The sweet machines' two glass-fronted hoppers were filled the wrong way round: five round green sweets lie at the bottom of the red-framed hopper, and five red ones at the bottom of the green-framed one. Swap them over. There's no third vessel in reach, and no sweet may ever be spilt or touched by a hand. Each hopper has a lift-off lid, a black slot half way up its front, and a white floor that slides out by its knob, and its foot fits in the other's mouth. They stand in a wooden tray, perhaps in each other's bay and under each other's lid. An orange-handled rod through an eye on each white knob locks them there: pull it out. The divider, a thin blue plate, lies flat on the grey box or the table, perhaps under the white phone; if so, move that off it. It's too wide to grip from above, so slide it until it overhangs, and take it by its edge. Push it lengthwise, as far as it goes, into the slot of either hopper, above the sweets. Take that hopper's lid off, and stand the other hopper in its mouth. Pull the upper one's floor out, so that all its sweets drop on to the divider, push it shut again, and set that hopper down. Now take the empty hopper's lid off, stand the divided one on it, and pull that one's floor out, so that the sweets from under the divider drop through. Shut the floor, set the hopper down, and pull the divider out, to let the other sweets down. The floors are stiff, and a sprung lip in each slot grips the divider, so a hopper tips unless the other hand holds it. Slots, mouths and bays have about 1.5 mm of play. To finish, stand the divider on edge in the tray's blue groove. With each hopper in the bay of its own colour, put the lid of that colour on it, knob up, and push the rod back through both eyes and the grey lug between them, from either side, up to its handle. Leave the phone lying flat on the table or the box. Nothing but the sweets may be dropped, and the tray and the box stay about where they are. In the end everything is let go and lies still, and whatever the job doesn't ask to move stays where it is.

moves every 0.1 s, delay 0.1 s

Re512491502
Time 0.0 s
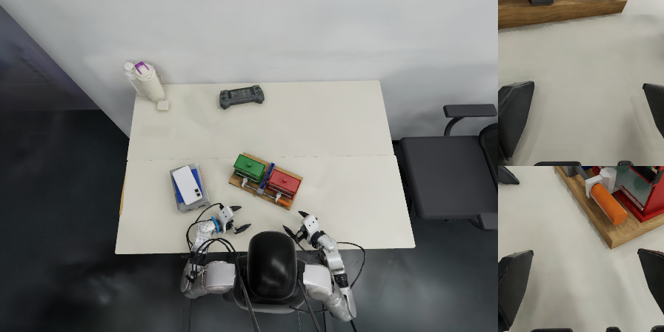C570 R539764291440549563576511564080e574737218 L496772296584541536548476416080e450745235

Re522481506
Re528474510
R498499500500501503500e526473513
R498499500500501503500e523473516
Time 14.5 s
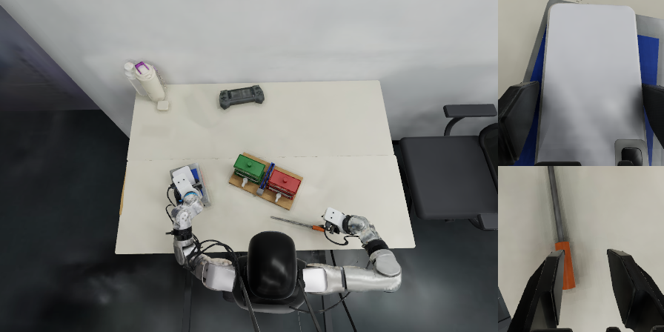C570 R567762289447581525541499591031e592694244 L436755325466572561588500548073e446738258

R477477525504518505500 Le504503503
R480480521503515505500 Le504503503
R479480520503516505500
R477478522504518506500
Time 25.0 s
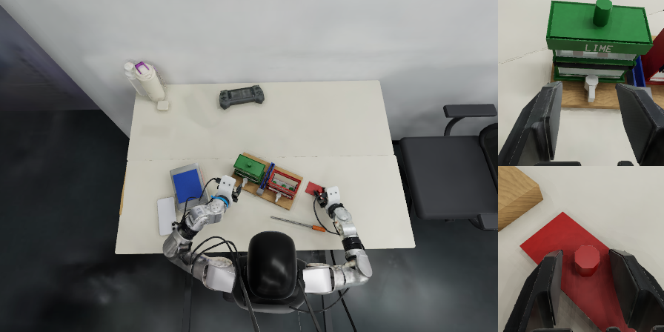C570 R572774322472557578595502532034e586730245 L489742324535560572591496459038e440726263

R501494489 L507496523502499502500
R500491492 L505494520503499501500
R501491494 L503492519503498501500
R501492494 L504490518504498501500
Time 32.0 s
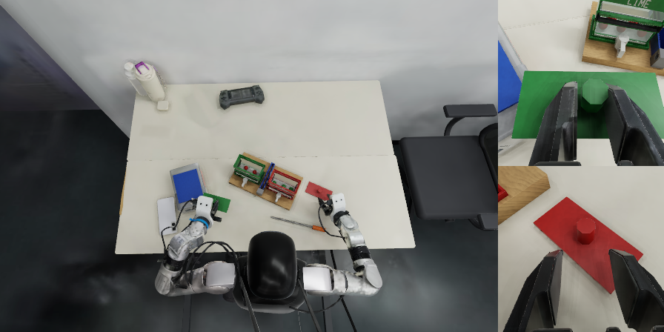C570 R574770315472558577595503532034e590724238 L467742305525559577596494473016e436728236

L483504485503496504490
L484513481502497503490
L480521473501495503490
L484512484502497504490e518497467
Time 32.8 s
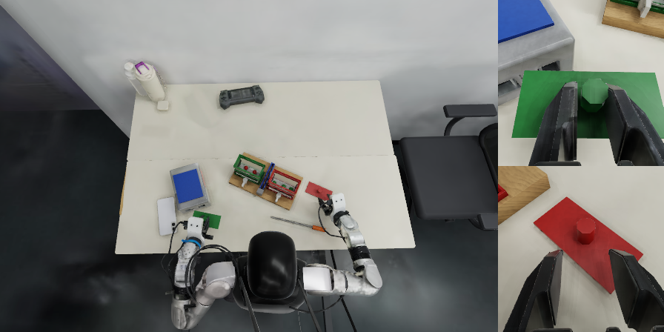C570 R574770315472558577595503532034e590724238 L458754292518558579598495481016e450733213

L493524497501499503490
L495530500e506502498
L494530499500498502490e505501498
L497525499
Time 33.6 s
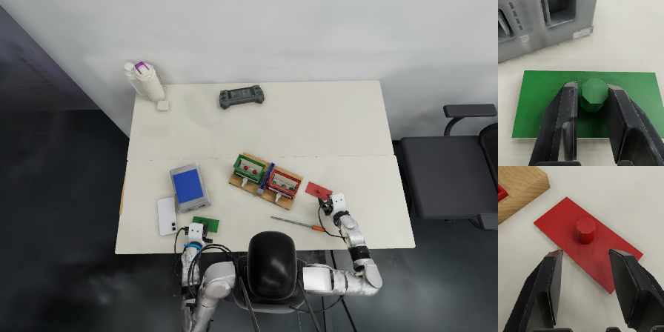C570 R574770315472558577595503532034e590724238 L455772291514558580599497485016e456735210

L500506499
L500503498499500501520
L500503497498500501520
L500502497499500501515
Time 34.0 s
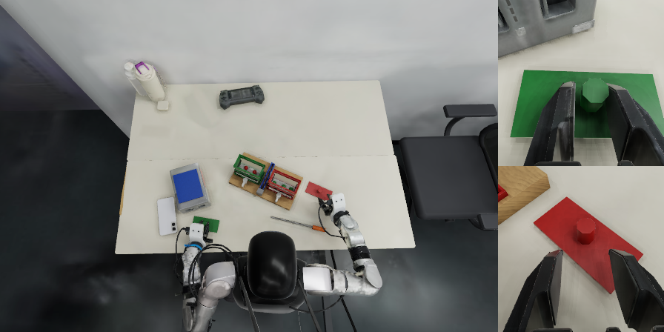C570 R574770315472558577595503532034e590724238 L455774291514557581599497484026e457736210

hold
hold
hold
hold
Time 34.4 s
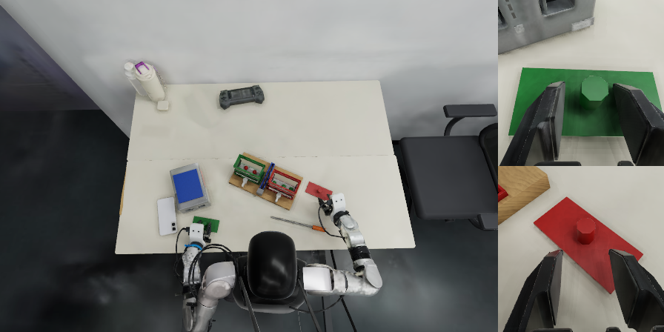C570 R574770315472558577595503532034e590724238 L455774291514557581599497484034e457736210

L498493488
L497485477
L491470481498504500500
L486458492498509499500
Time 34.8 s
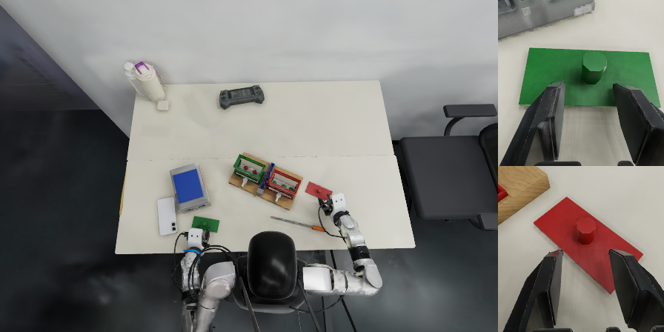C570 R574770315472558577595503532034e590724238 L453772285514560579599498484034e456731207

L481452511493511500509
L477450524490510500509
L480454538488505500510
L480462544486498499506
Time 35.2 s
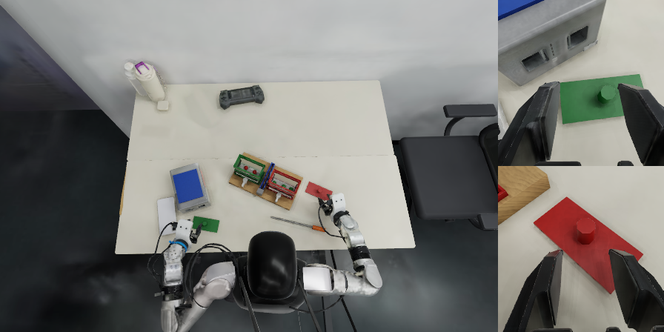C570 R574770315472558577595503532034e590724238 L448756290524567571595498469043e443722214

L482476542487491499508
L484486537489488499506
L486494533489486499500
L489497522492490499500
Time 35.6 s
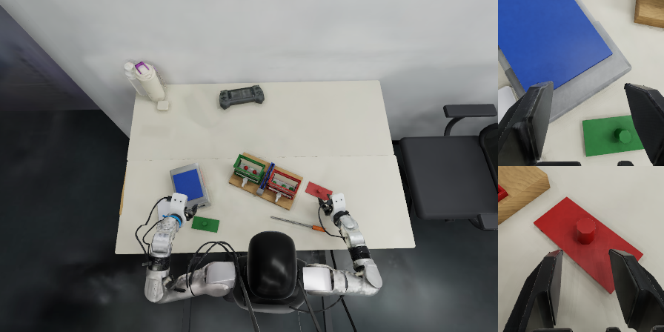C570 R574770315472558577595503532034e590724238 L444746306519575563597497475052e432715235

L489501522492488499500
L487501529493485499500
L488498533494486500500
L484506530492482499500
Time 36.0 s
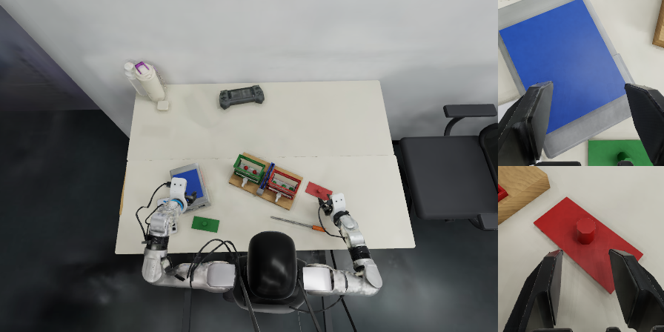C570 R574770315472558577595503532034e590724238 L442745317511580559599496486052e432709249

L482512530490480499500
L484514519490484500500
L480516514490484502500
L478509516493484503500
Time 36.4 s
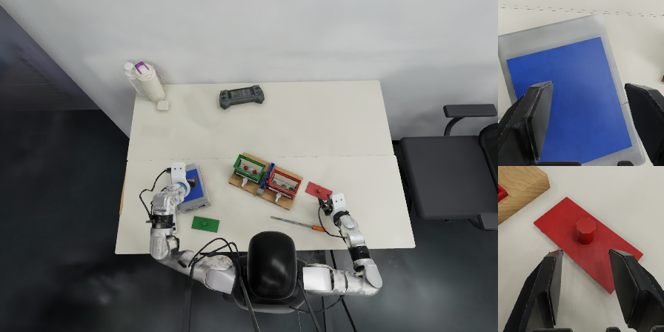C570 R574770315472558577595503532034e590724238 L440747328502585553600495505052e435709263

L483502522496485501500
L483500512497489502500
L485500509497490501500
L489498511499491501500
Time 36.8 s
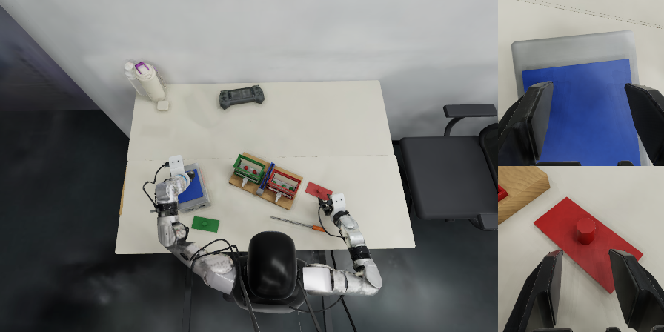C570 R574770315472558577595503532034e590724238 L436751334493588547598498519052e440710272

L491498512499492500500
L490497510500493500500
L491496509500494500500
L493496509500494500500
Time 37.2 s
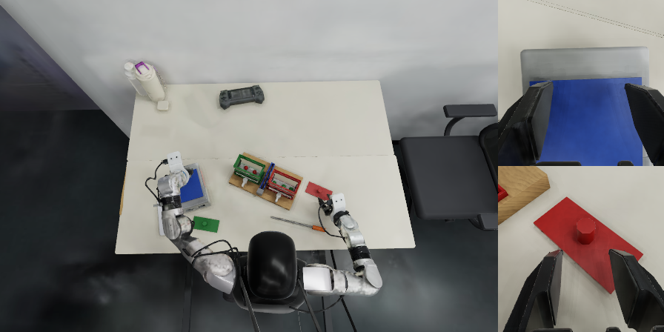C570 R574770315472558577595503532034e590724238 L434752337489589544596499527052e444709277

L494496509500494500500
L493496509501494500500
L494495506501496501500
L495494504
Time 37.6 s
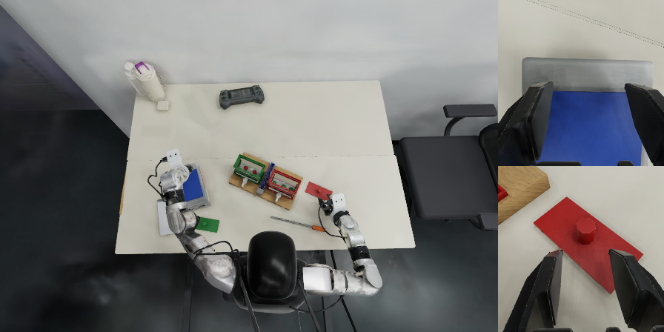C570 R574770315472558577595503532034e590724238 L432753340487590542595499532052e448707280

L498492503
L500492504
L500491504
L500491504
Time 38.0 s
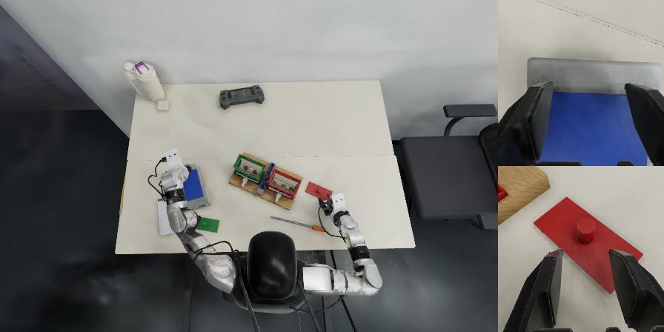C570 R574770315472558577595503532034e590724238 L431753340485590541594500533052e448707281

L501491504
L500491504
L501491504
L500492504
L500492504
L500492504
L500492504
L500491504
L500491504
L500491504
L500491504
L500491504
L500491504
L500491504
L500491504
L500491504
L500491504
L500493503
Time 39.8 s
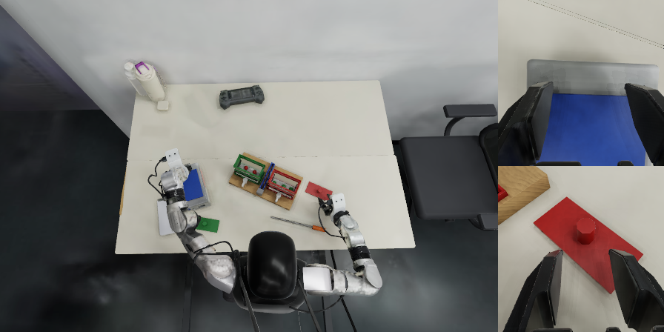C570 R574770315472558577595503532034e590724238 L432753340485590542594500533052e448707281

L500494502
L500494503
L502501504
L501509506502501499500
L501511507
L498509505
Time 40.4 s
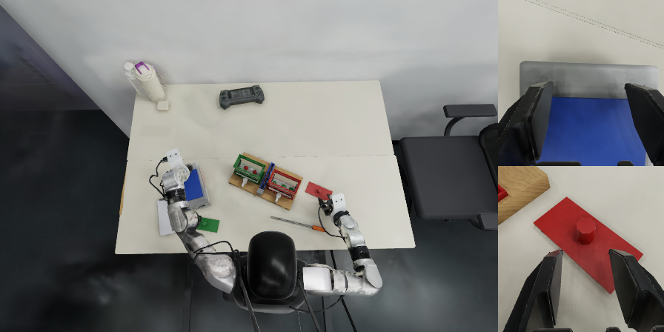C570 R574770315472558577595503532034e590724238 L432755341487590543595499532052e449708281

L497507503
L498505501
L499503498
L501501496
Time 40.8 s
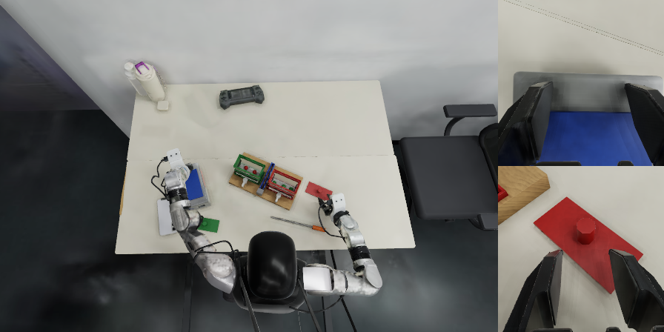C570 R574770315472558577595503532034e590724238 L432757343486588545595498532052e450709282

L503500492
L504500490
L506499488
L507499487500500499500
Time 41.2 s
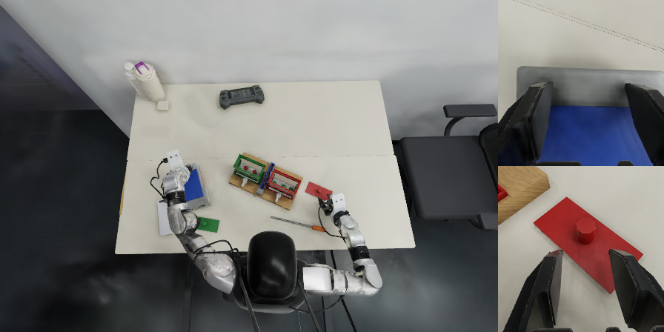C570 R574770315472558577595503532034e590724238 L432757341485588546595499533052e447711279

L508499486
L510499486501501499500
L511498487
L511498487501502499500
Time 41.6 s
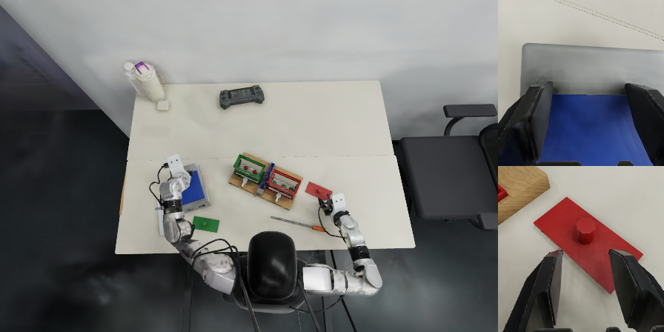C570 R574770315472558577595503532034e590724238 L432757337484587547594500534052e442715273

L511498487502502499500
L509498486
L509497487502502499500
L509497487502501499500e498516487
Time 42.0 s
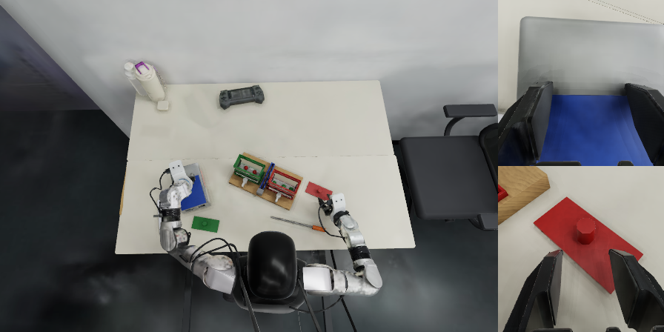C570 R574770315472558577595503532034e590724238 L434757332484586549594499533052e439719267

L508497488e501518489
L506497489502501500500
L504497491
L504497492
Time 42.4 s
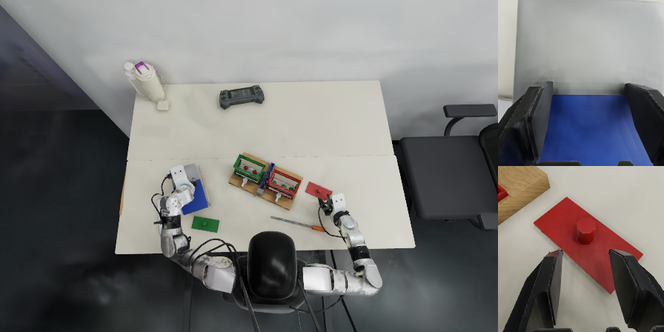C570 R574770315472558577595503532034e590724238 L436757328483585550594499533052e439723263

L504500493502501500500
L504500493e504514495
L503500495e506514499
L501499497
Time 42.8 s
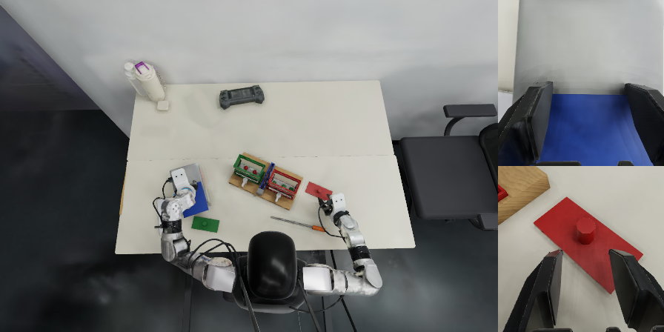C570 R574770315472558577595503532034e590724238 L438757325483584552595499533052e439726261

L499499497
L499500498
hold
L500500500
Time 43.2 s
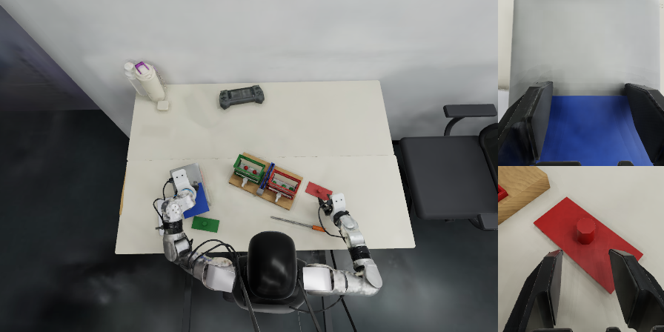C570 R574770315472558577595503532034e590724238 L438757325484584552595499532052e440728261

hold
hold
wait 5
R491493500501492501510 L499492502
R482485501502484502510 L498485505
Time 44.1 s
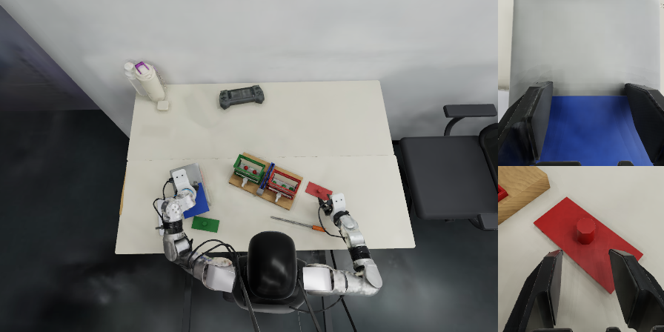C570 R574769315471557577594503533036e590723238 L438757325484584552595499531052e439727261

R477477502503480503516 L493480498503506497500
R476475501503479503511 L486478490505513494500
R476474500503479503515 L481483481508513489493
R475472499504479504511 L480487478510510485493
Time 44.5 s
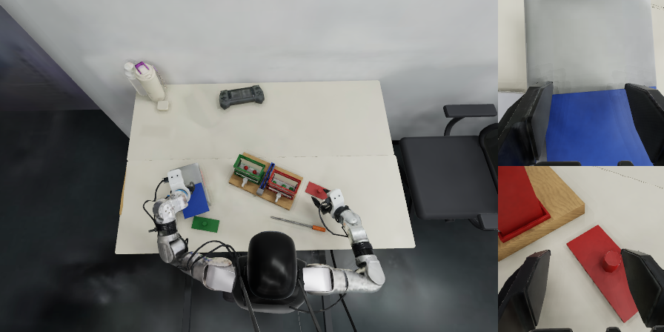C570 R566761316452553570584504554055e591721241 L435752322494584554597493522051e437723259

R476473499503479503515 L482491478511505482491
R477474499503479503510 L484487482514503482495e492486465
R478478500503479503508 L486488485514499481494e495491469
R478484499502479503500 L487489487514497481500
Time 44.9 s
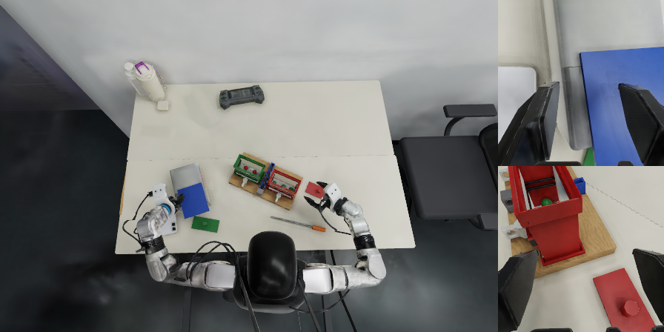C570 R557750317432546558566504575073e591719246 L429754312516579559593469517042e433720246

R478491500502479503500 L491491489514495480495
R478497499502479503500 L491495486512494481500
R487502499501487501500 L493497486511493482495
R496503499500495500500 L494497486511493482500
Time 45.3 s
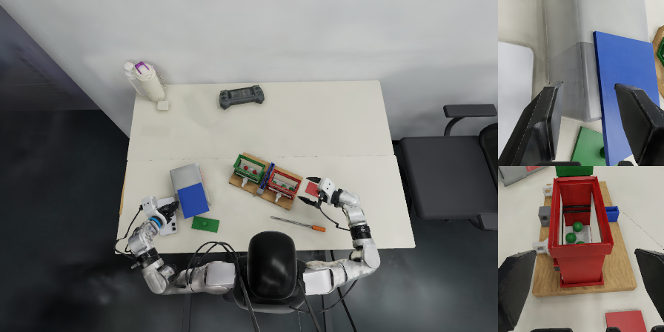C570 R549746318418541540545503589075e589720253 L427754305531566569581443518036e433721238

L497498486510492482500
L499498486510492483500
L503498486513492484500
L505499485516492486500
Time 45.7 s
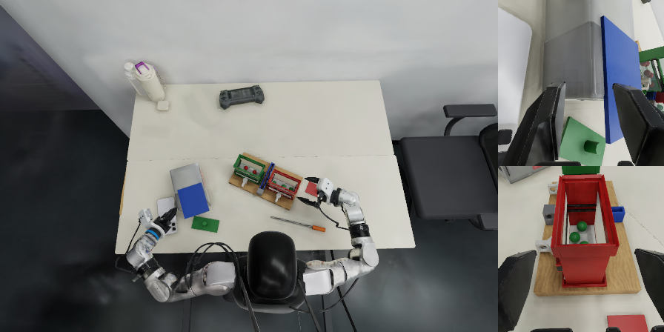C570 R548747317417541538543503590075e589721254 L427755300537550578562424519034e436726232

L508498485518492489500
L510496487518492490500
L510495489515491488500
L509494491512490486500
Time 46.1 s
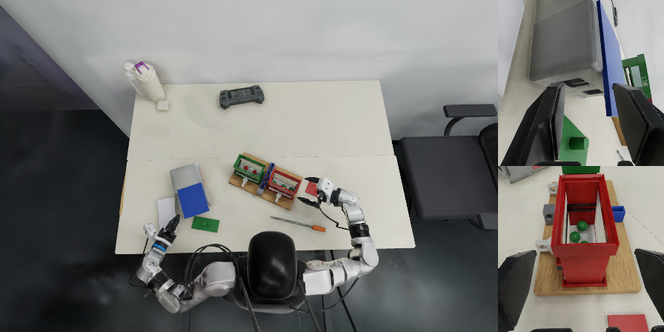C570 R548747317417541538543503590075e588721254 L430758294535528589545411510034e443734224

L509494493509490484500
L509495493506491483500
L508495493505492484500
L507495494505493486500
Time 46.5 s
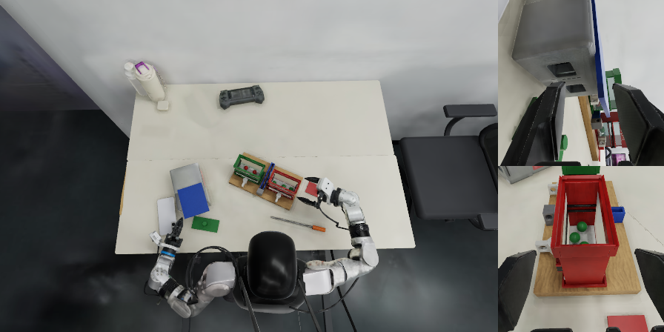C570 R548747317417541538543503590075e588721254 L434758291528513595523403506034e450739220

L506496495505494489500
L505496495504495490500
L505496495504495490500
L506496495504495490500e518511502
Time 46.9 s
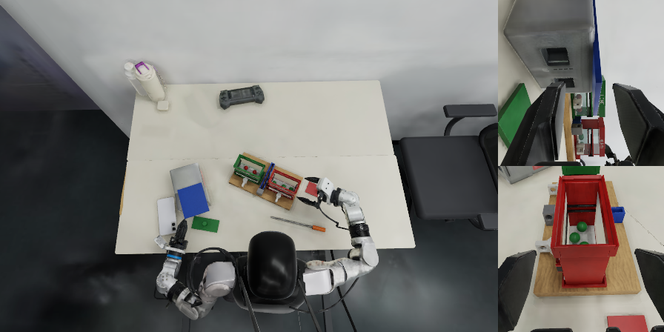C570 R548747317417541538543503590075e588721254 L437758290522505597507400503034e456742219

L504497496503496492500e517510504
L501496497502498496500
L499498497
L499498497
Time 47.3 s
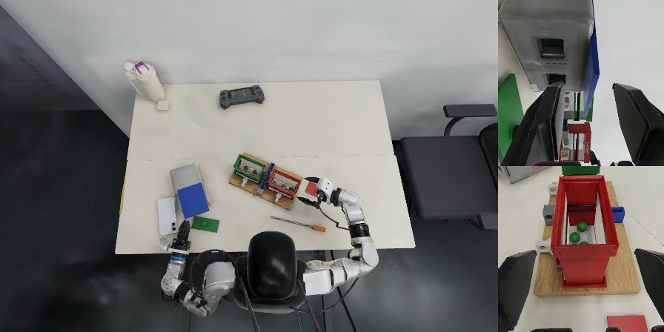C570 R548747317417541538543503590075e588721254 L438757290518500598497400500034e461745220

L499498498
L499498498
L499498498
L499498498
L498498498
L498498498
L498498498
L498498498
L499498498
L499498499
L500498500
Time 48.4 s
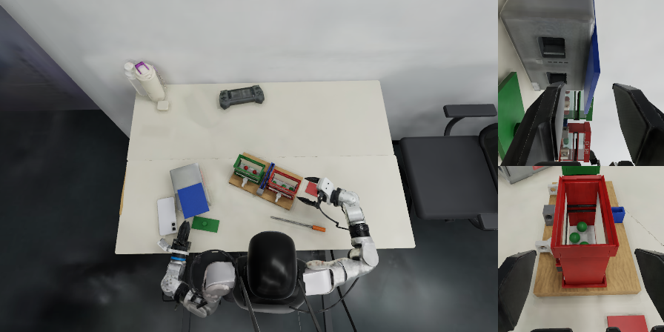C570 R548747317417541538543503590075e588721254 L438757289518500598497400500034e461745219

L500498500
hold
hold
hold
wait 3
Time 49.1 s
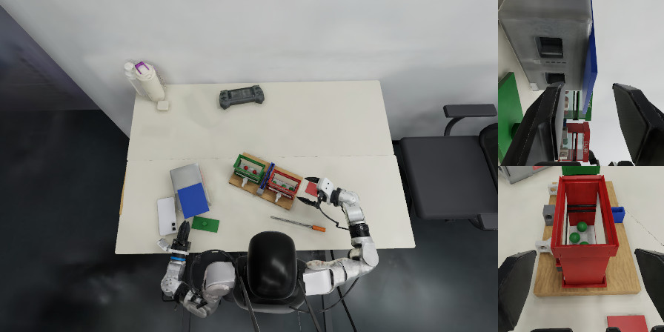C570 R548747317417541538543503590075e588721255 L438757289518499598497400500034e461745219

hold
hold
R492503503 L502499512499501500500
R483507507500500498500 L503499523499502500500
R479511509500500497500 L504498527
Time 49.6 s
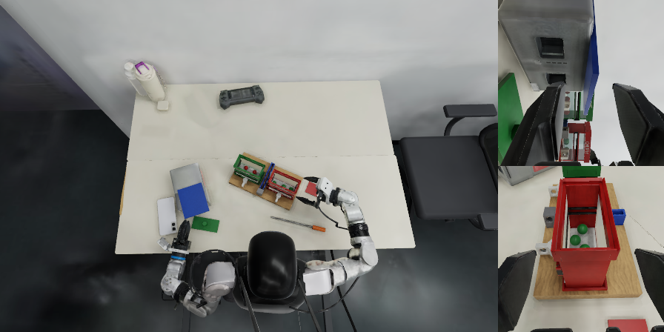C570 R546747318417540538543503590075e588722255 L439757291519500598497400501034e460746220

R480513508499500496500 L504499524
R484512506499501497500 L502500514
R487510506 L502500506e504506512
R492507503 L501500502500501500467e504505509
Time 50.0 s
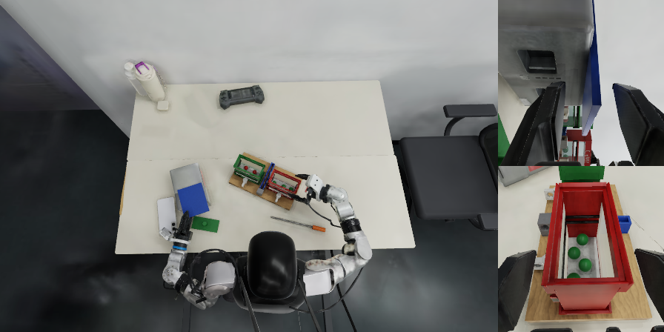C570 R539750322418542538543502590075e585724259 L440756298519501598498400501034e460748225

R497504501 L501501500500501500467
R501503500 L500503499499500500482
R501502500
R501502500
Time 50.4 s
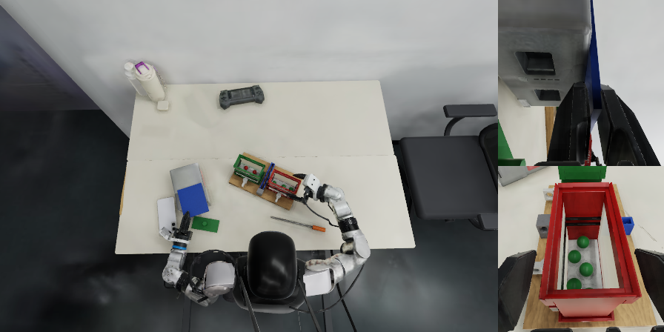C570 R538751322418542538543502590075e585725260 L440756298520501598498400501005e461749227

R501502500 L501502501
R501502500500500499460 L501501501
R501502500500500499460
R501502500500500499460
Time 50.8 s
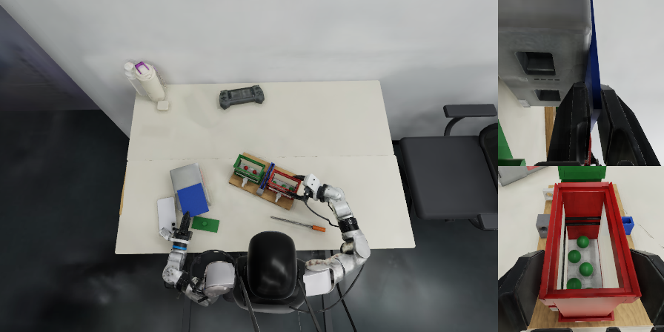C570 R538751322418542539543502590060e585725260 L440756298520500598498400501005e461749227

R500502499500500499460
R500502500500500498460
R500502500500500499460
R500502499
